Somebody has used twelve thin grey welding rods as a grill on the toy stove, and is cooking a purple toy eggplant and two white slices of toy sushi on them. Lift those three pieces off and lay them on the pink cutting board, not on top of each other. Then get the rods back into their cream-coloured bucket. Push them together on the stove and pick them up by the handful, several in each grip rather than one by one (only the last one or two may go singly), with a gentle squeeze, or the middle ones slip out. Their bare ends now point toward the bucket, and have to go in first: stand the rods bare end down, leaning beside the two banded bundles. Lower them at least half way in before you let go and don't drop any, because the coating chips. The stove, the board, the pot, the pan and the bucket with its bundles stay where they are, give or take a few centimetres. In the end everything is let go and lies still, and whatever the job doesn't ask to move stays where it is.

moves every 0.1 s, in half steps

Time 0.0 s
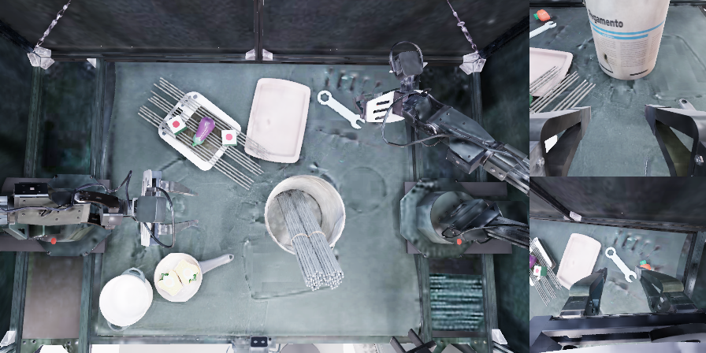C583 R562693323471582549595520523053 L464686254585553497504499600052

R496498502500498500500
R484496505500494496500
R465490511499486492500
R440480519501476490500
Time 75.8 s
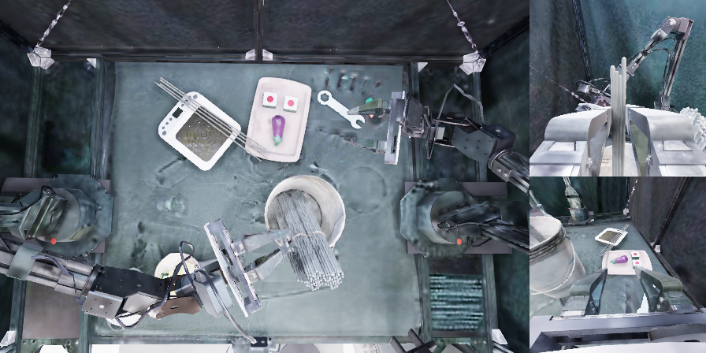C583 R546681301408536518519498598052 L512634241592494538462485591010

L501540494506500505500
L498536496504498504500
L498538496504498504500
L499538494504498504500
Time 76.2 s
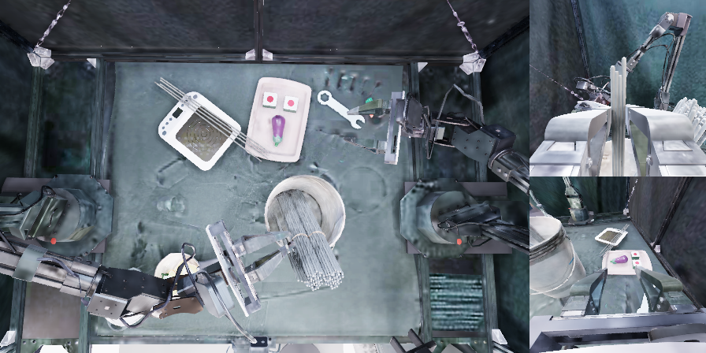C583 R546681301408536518519498598052 L512637240592493538462484591010

L500532498504498504500
L498526498
L498522502
L498522502
L498522502
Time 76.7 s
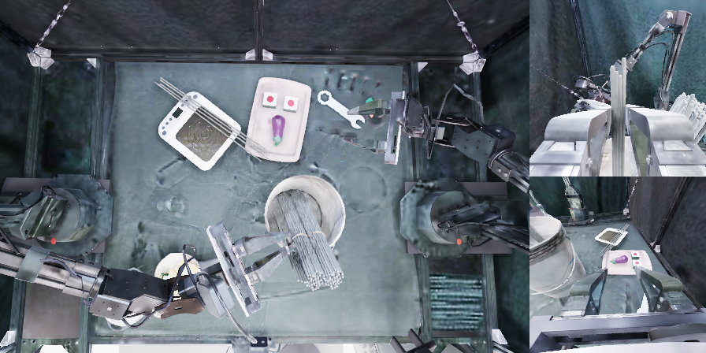C583 R546681301408536518519498598052 L512638239592494538462484591010

L498520502
L498516500
L500510498
L500504500
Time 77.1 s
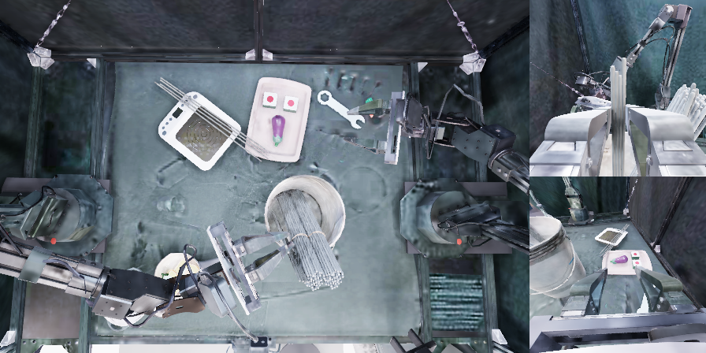C583 R546681301408536518519498598052 L512640240592494538461482591010

hold
hold
hold
L500500500500500500534
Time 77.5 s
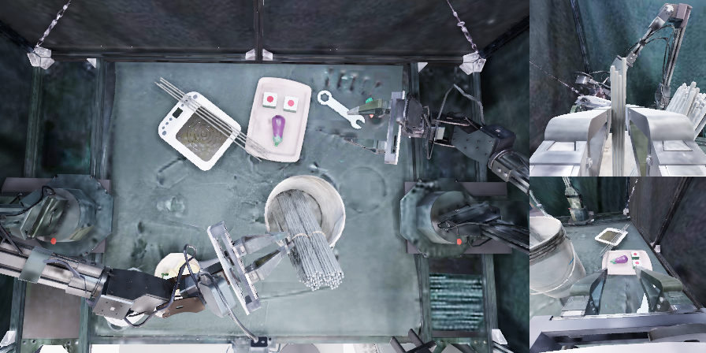C583 R546681301408536518519498598052 L512641240592494538461482590015

L500500500500500500534
L498500500500500500523
L498500500500500500505
L483498492497500506500
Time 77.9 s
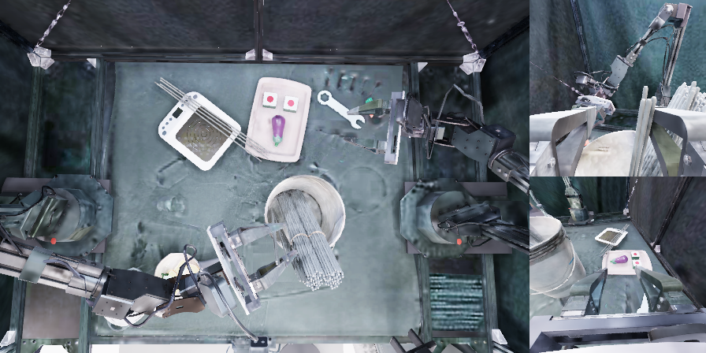C583 R546681301408536518519498598052 L511641239592495539461482590042

L467494485495498512500
L444486475491498515500
L431484468486498519500
L422484469484496521500
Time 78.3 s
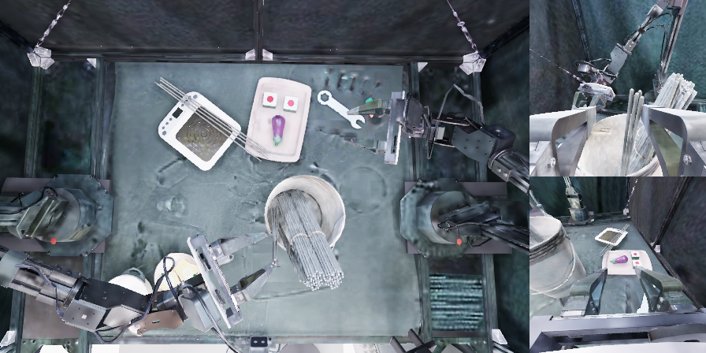C583 R546681301408536518519498598052 L502640235592507540462482591042

L422488473484494523500
L426494499478484518500
L432496522471476511500
L442498547468470503500
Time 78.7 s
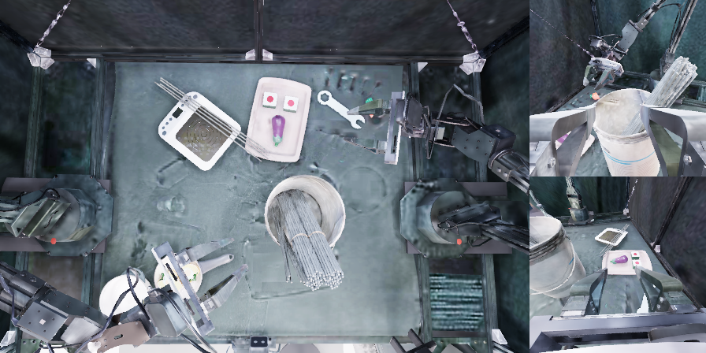C583 R546681301408536518519498598052 L489639235586522547454490588042

L449498556468468501500
L455500560468466499500
L454504566468464499500
L456504568466464499500
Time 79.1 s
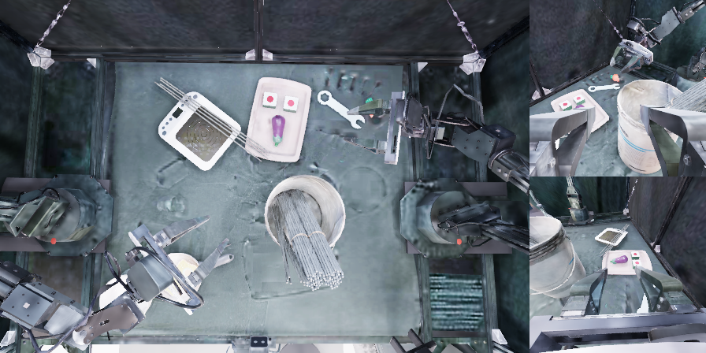C583 R546681301408536518519498598052 L481640245574532558437505577042

L456504564466464499500
L458508565468464497500
L460512565468464497500
L462518565468466497500
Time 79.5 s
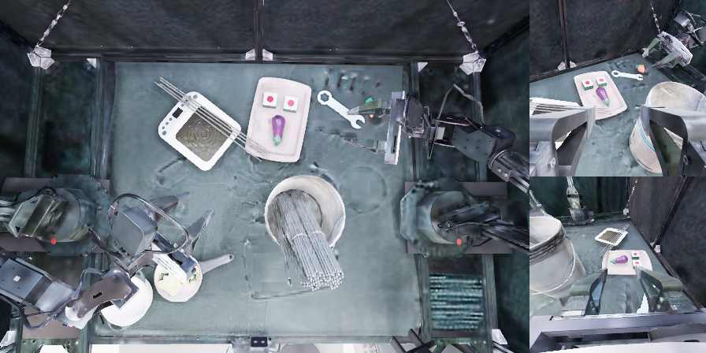C583 R546681301408536518519498598052 L473642256561544566422520559042

L464524567468466499500
L466534565470466501500
L468542565470466501500
L470548566472468502500
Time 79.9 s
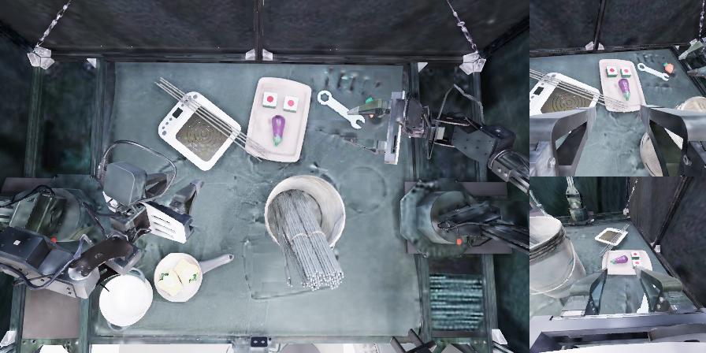C583 R546681301408536518519498598052 L467647268547557568412530536042

L472552564472470500500
L477554560472470500500
L479556558474470500500
L481560559474472502500
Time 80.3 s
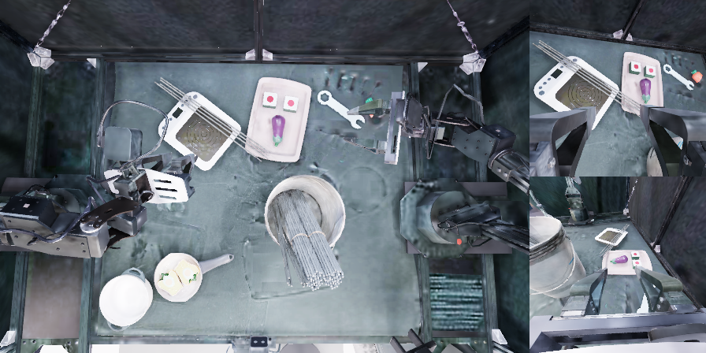C583 R546681301408536518519498598052 L463656279535568565407535513042

L481562557474472502500
L481564559474472502500
L481564559474472502500
L481564559474474502500
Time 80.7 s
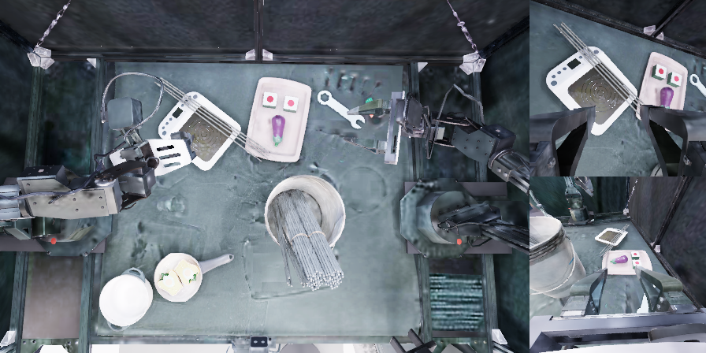C583 R546681301408536518519498598052 L459665289524578558407535491042

L481564557474474502500
L481564557474474502500
L481562557474474502500
L481562559474472500500
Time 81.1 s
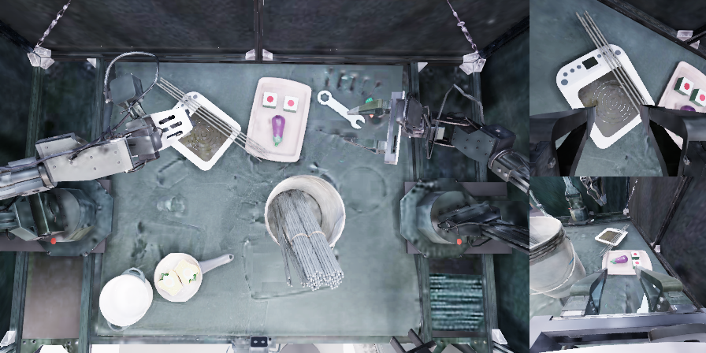C583 R546681301408536518519498598052 L455676299514586548410532469042

L483560559474472500500
L485558559472472500500
L487554559474472498500
L487552561474472496500
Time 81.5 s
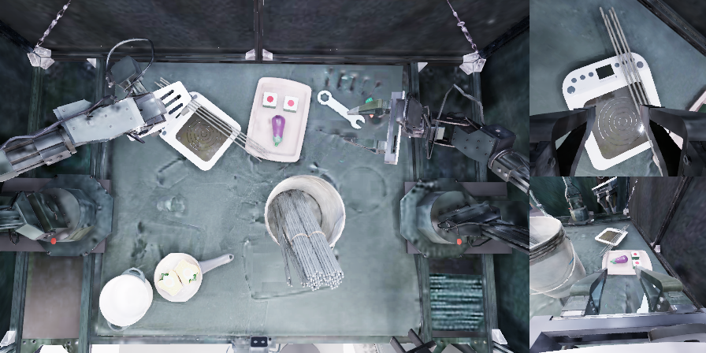C583 R546681301408536518519498598052 L451687309505594535417524449042

L487552561474472496500
L486552563474472496500
L487550561476472498500
L492532543484482497500
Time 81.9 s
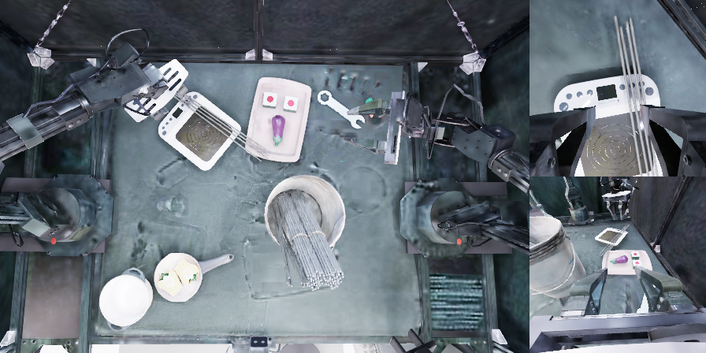C583 R546681301408536518519498598052 L448696319501598521427515433042

L495526538486484497500
L497526536486486497500
L495526536486484497500
L495518532490488497500
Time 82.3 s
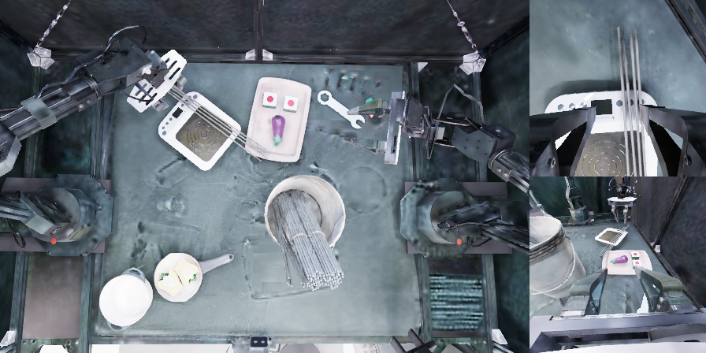C583 R546681301408536518519498598052 L446701325500599513434509426042

L498514528492490497500
L498512524494492497500
L498512522494492497500
L498508522494494497500
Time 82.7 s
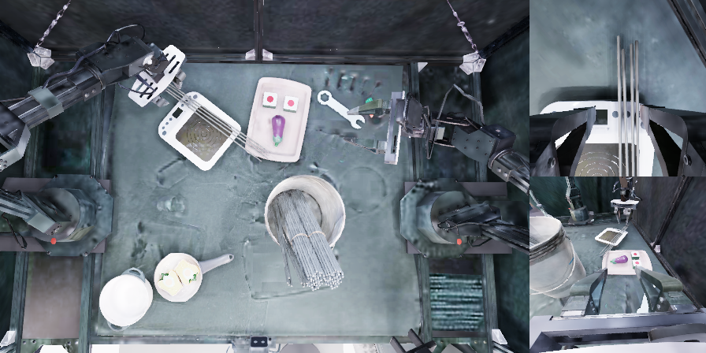C583 R546681301408536518519498598052 L445704327499600508437505422042

L498508520496494498500
L500506520496494496500
L500506520496494498500
L501502516
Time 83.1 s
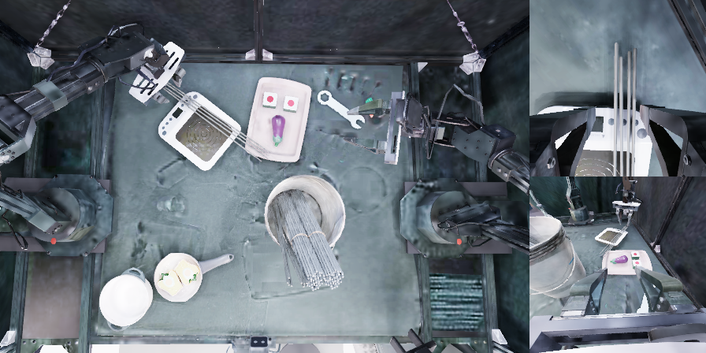C583 R546681301408536518519498598052 L445706330499600504440503420042

L501498512
L503498510
L503496508
L503496508
L501498508
